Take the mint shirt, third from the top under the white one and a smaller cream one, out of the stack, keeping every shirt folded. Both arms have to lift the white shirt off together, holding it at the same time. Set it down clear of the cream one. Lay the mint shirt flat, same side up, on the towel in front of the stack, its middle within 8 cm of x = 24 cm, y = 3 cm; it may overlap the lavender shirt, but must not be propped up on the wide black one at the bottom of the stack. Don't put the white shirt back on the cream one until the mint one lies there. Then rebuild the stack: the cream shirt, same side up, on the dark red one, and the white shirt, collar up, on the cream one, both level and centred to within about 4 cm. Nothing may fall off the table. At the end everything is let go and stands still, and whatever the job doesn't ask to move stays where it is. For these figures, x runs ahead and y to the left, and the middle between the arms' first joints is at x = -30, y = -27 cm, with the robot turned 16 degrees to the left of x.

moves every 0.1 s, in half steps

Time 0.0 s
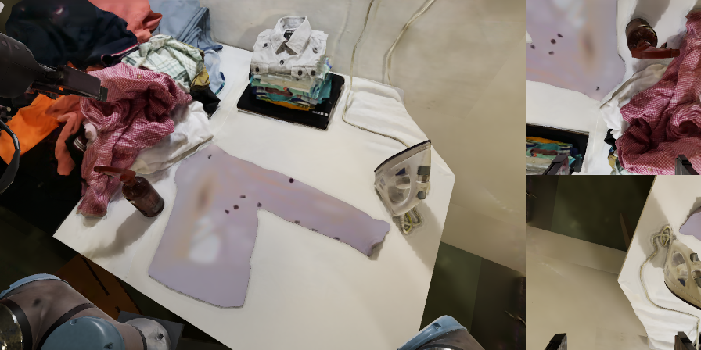C558 R613590309506589545402497518087 L416585347510586550402500519088

R465504542500510511500 L534510540494488492500
R433510584500520522500 L568520580489476485500
R399514623500528530500 L599528620486464476500
R378516650498534538500 L622534645482456471500
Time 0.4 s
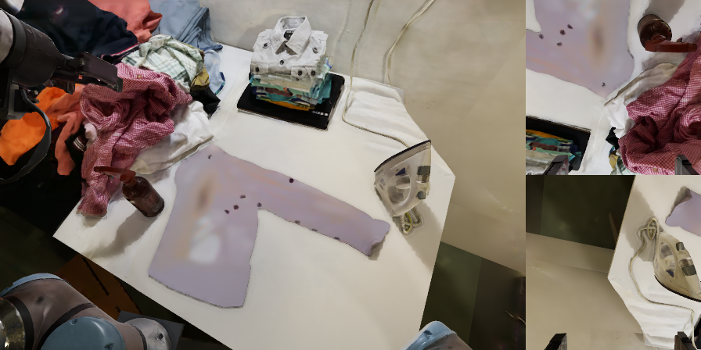C558 R607591316502589545404490524087 L422587354510587548401506511088

R366518663497538540500 L632538658481452469500
R358520671498540542500 L637542665480448467500
R354520672498542542500 L639542666480448467500
R353522675499542544500 L640544667478448468500
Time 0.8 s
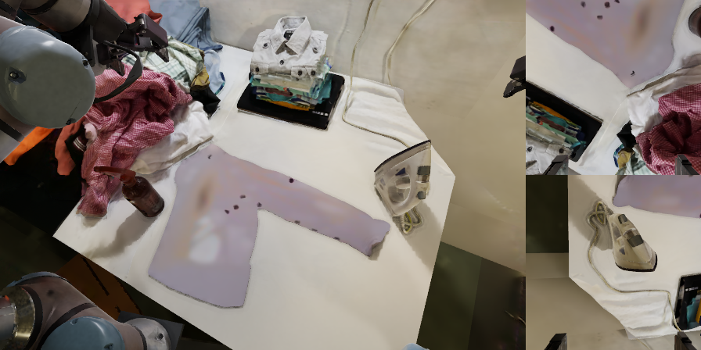C558 R591594336494590544412475540087 L438592373513589543402519489088

R352526673499542544500 L642544667478448468500
R352532673499540544500 L642544667478448468500
R354540672499540544500 L640544667480448467500
R356548671499540544500 L639544666480450467500
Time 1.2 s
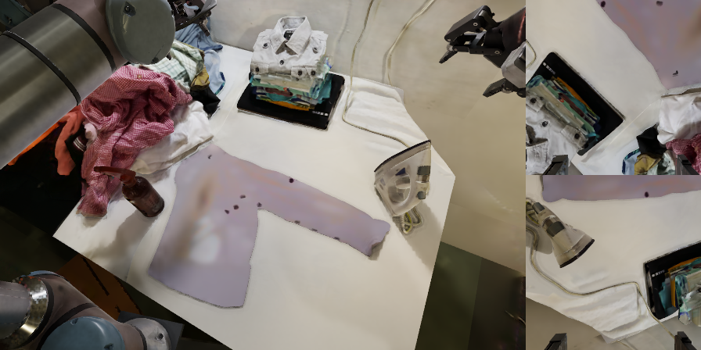C558 R574597357486588545426460554087 L454597393516591538411530466088

R362556665498538542500 L634542659481452469500
R366560659497536540500 L630542654481452469500
R370568653499536539500 L623542648482454471500
R375574648498534538500 L620540645482456471500
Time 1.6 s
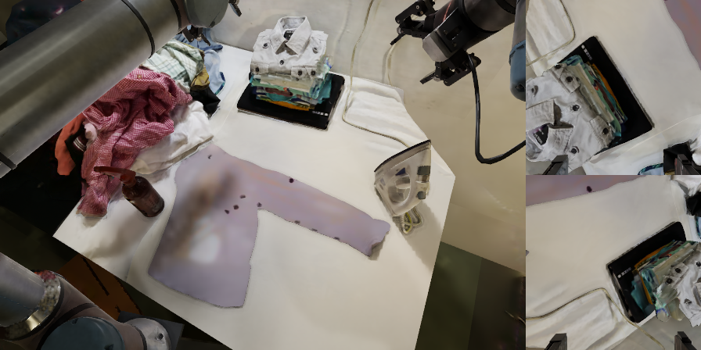C558 R558604377478585547443450565087 L470602412521592534424537447088

R378582645498534538500 L616540641482456473500
R381588642497534536500 L614540637482458473500
R384594638499532535500 L611540634482458473500
R386598638499532535500 L610540632483460475500
